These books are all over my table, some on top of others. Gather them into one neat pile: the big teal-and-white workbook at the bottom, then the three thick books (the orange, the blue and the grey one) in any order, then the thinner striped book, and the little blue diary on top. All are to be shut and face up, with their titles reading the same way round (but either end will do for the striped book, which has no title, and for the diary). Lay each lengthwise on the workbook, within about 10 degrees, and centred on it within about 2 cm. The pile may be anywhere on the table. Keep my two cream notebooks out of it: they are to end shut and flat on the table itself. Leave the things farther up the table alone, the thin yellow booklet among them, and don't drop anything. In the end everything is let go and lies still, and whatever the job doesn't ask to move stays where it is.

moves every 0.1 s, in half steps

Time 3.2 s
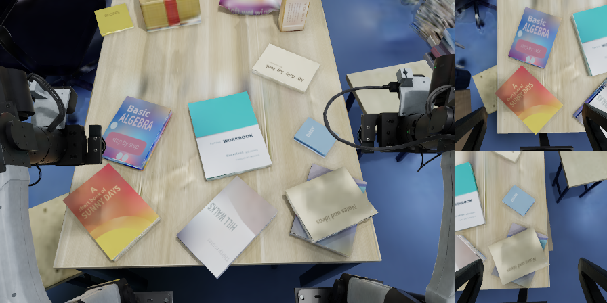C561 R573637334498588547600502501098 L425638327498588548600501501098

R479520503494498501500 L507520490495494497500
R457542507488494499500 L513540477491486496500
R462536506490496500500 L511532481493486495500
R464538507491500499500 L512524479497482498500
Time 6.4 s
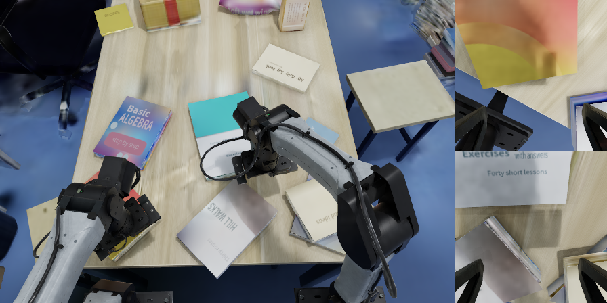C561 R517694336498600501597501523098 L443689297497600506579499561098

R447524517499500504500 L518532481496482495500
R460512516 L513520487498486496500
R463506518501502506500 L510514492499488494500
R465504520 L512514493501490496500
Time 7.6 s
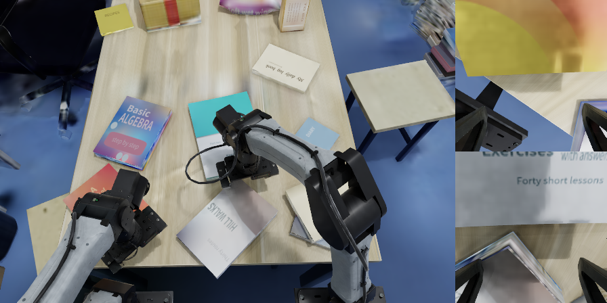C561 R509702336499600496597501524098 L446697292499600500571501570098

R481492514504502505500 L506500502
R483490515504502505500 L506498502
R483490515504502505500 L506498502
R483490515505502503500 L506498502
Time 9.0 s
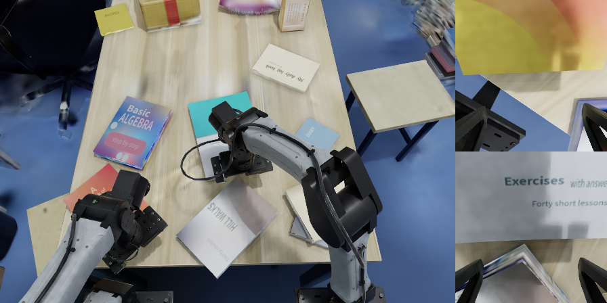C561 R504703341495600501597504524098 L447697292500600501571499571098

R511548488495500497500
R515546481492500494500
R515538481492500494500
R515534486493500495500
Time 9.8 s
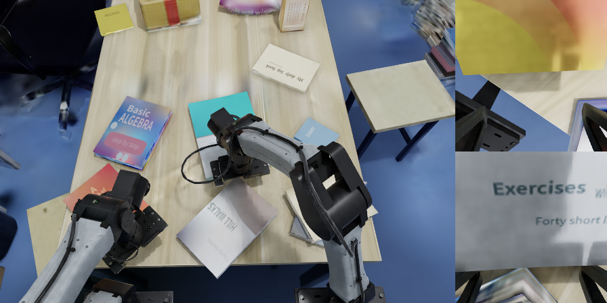C561 R504710342497600499597503524098 L447697292500600501571499571098

R499506548497494498500
R500502560498492499500
R499500569502490501500
R502500569503488499500
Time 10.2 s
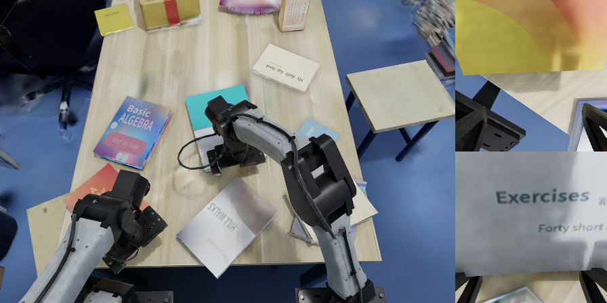C561 R502710349497600498597504525098 L447697292500600501571499571098

R502500569501488498500
R502500557501490498500
R503500548503492499500
R507502532501492498500
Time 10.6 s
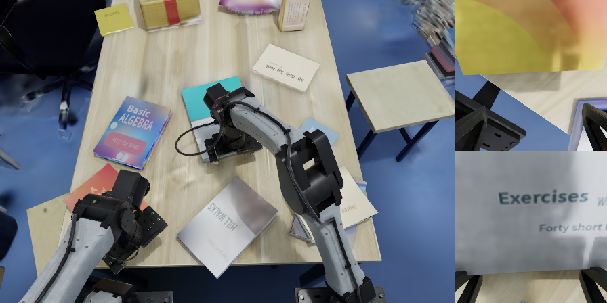C561 R500710358496600498596504528098 L447697292500600501571499571098

R509502526501494498500
R510504517
R511504512
R513504509
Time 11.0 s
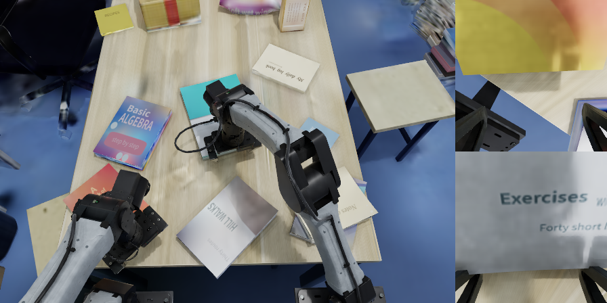C561 R499710360496600498596504529098 L447697292500600501571499571098

R513504509
R520498489
R524492473
R525492466
R528470459
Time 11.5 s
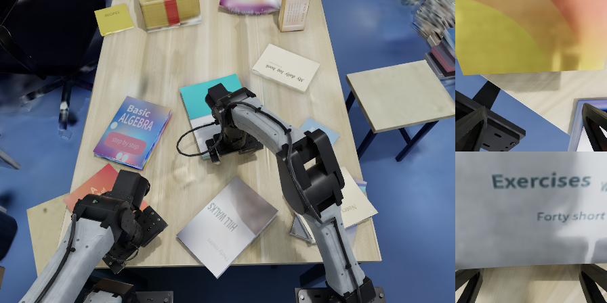C561 R501710358497600498595504530098 L447697292500600501571499571098

R525452456
R519442469
R510436482
R507450490
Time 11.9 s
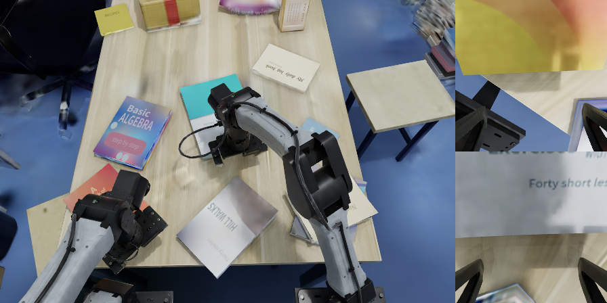C561 R503707354497600496595504530098 L447697292500600501571499571098

R503460495
R500462500506498502500
R500462500506498502500
R499464502508498503500
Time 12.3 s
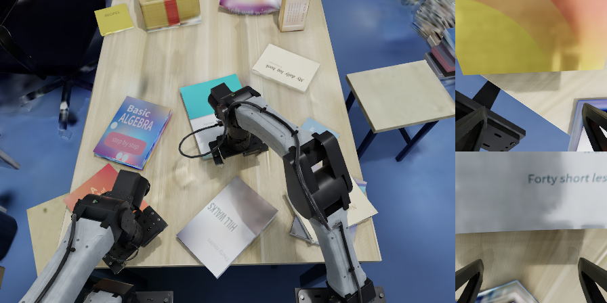C561 R503706354498600496595503530098 L447697292500600501571499571098

R500466500506498502500
R500470500506498502500
R502478501
R502488501
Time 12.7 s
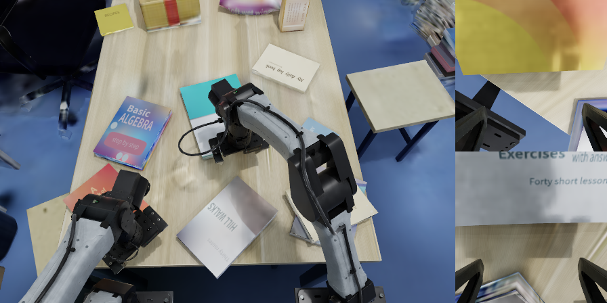C561 R503702354496600498595504530098 L447697292500600501571499571098

hold
R503504499
R503504499
hold
hold
R501504498
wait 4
R499498487 L500522500
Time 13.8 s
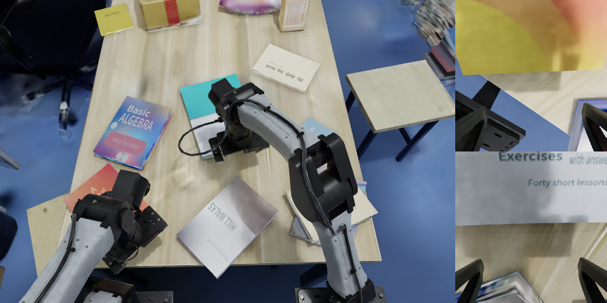C561 R504701354497600499595503531098 L447697292500600501571499571098

R500492476499496502500 L502546501
R501488467 L501554496
R497484462501494503500 L497550493493500503500
R493484461501492503500 L496538495
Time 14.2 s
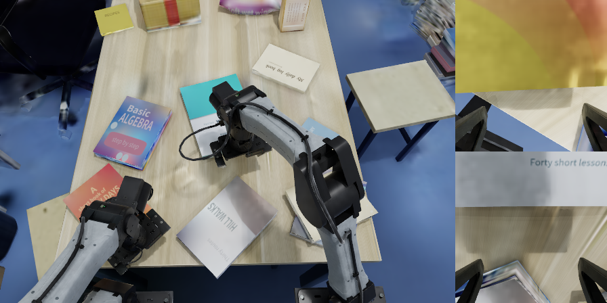C561 R505699350497600498595503532098 L447705293500600503571497571098

R493488461501492503500 L498528496
R494490462501494503500 L497522498
R494492462501494503500 L494518501
R494492462501494503500 L487516508
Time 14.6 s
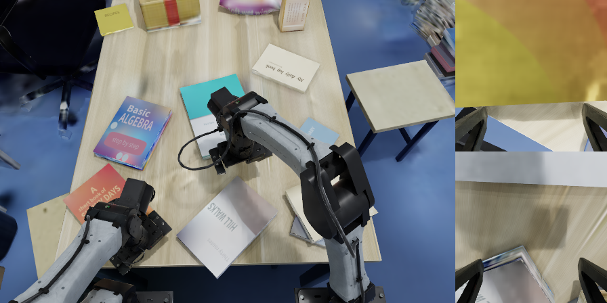C561 R504696344496600499593504536098 L447709293500600502571498571098

R494492462501492503500 L479514513
R495494461501492503500 L473506530497492501500
R497494462501492503500 L467496545497486501500
R497496462501494503500 L460494562499480502500
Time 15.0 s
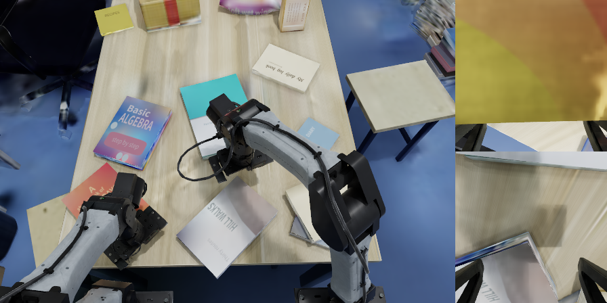C561 R504694338496600500592504539098 L445710296504600499566499575098

R495498461501494503500 L451494575503476507500
R497500459501492503500 L443494577505480511500
R498502460501492503500 L437494575505482511500
R499502458501494503500 L428494570507490512500
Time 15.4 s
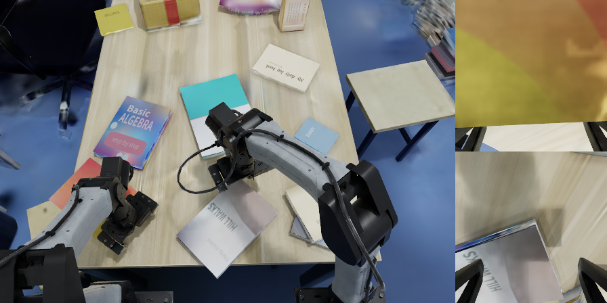C561 R504693333495600501590504543098 L440710304505600498558498581098

R501502460499494502500 L422494565507496512500
R499504458500492500500 L418494560505502513500
R498506460502492501500 L416494559504506512500
R501506460502494501500 L426494551503508514500
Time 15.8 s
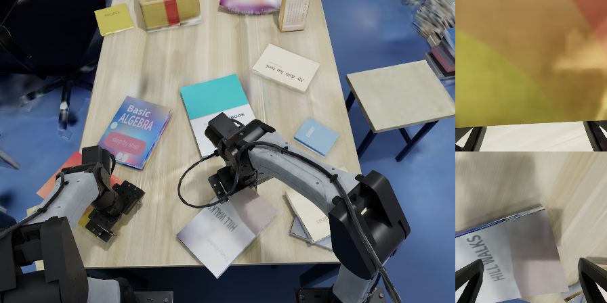C561 R504692326494600502588505547098 L431710312506600499554498584098

R503506461500494500500 L434494544503508514500
R504506462502494501500 L447494534504506512500
R503508461502494501500 L454494532504506512500
R504508459501494498500 L461494529504504512500
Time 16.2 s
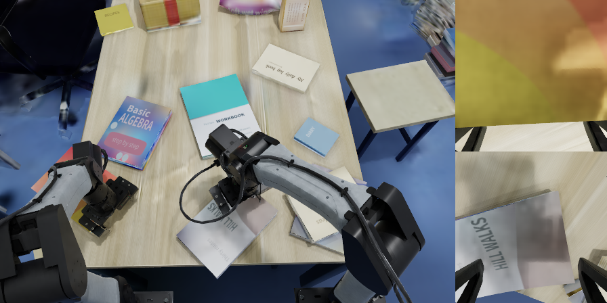C561 R505692320493600503586505551098 L427710315505600499556498583098

R503508461503494499500 L466494525504504512500
R504510462503494499500 L484490513504502512500
R507510461 L502488501505502511500
R507510461502498501500 L512470493505502511500
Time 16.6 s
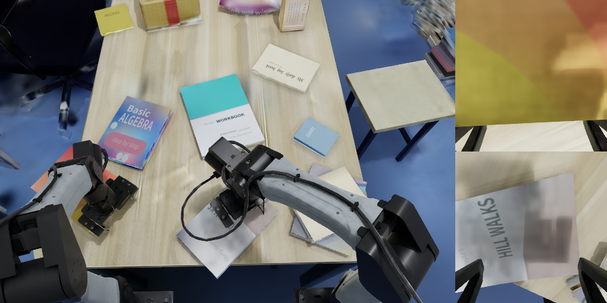C561 R505692314492600505583504556098 L427709315503600500557498582098

R506510463502498501500 L519454486503500509500
R505510460502496501500 L512436489501500506500
R504512462502496501500 L501424498
R506512463500496500500 L468422519517498497500
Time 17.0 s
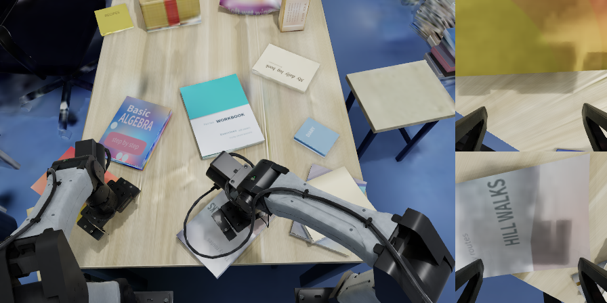C561 R506692308490599506580504559098 L430701311503600498557500582098

R506512466500498500500 L441424533531498490500
R505512475 L445442523528502488500
R505512475500500500500 L443454519528508483500
R505512472502500501500 L438462520532512481500
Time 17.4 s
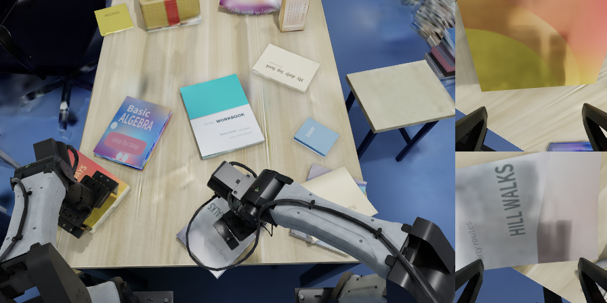C561 R506692303489599507579505561098 L419695313509599511552486584098

R506512473500498500500 L438464520531512483500
R506512473500498500500 L435470524534516482500
R506514473500498500500 L429478526535516480500
R505514475 L434482525532514481500
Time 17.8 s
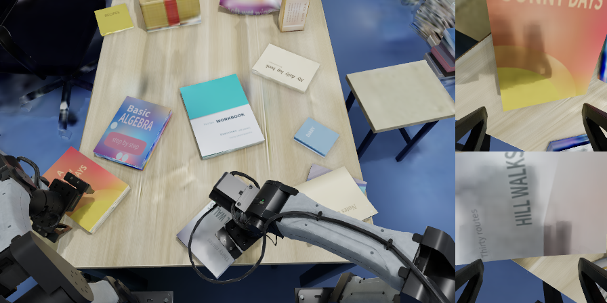C561 R507692299487599508577505564098 L408693313519595524549470582098

R505514472500500500500 L433486527538516483500
R504516469502498501500 L426488530546514483500
R505516475 L444488525538512487500
R507516476500500500500 L444492529542512488500
